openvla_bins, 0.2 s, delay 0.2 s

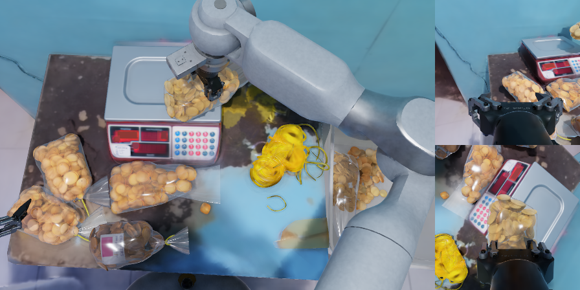R -39 -131 900, -15 20 97, -53 -84 10, 56. L -462 108 849, 20 -55 81, 97 22 -8, 102. Camera 992, 0 -34 -94

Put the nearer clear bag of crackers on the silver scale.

113 121 132 128 128 123 114 128 128 128 128 128 128 255
